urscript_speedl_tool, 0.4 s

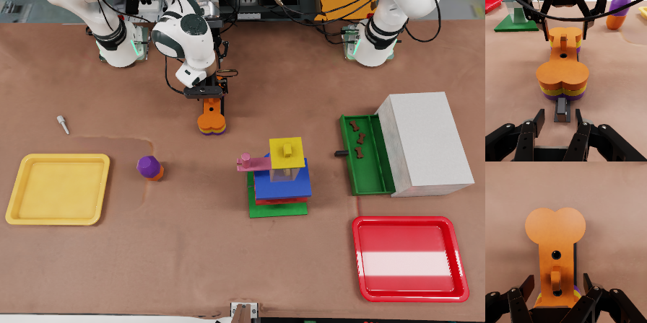R -145 949 614, -2 100 -1, -100 -2 -3, 80. L -143 982 784, 2 67 -74, -100 0 -2, 50. Camera 1039, -2 93 35, 100 2 0

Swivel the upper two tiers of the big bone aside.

speedl(in_tool([0.000, 0.001, 0.055, -0.01, 0.02, 0.01]), a=5) # right
rq_move(23) # right
speedl(in_tool([0.002, -0.001, 0.031, -0.01, 0.00, 0.00]), a=5) # left
rq_move(108) # left
